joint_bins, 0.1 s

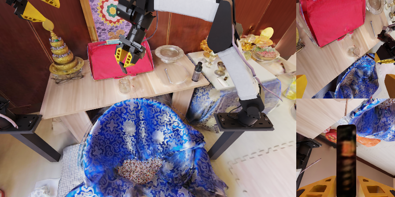R joints 60 133 134 -77 -39 93, 152 15 181, -46 47 -75, -52 -83 -21, 21. L joints -37 77 98 -75 15 -34, 221 249 337, 32 -55 -77, -22 -84 50, 90. Camera -315 -68 500, 67 -2 -75, -2 -100 1

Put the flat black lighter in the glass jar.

127 129 126 130 125 130 0 128 128 128 128 128 128 247
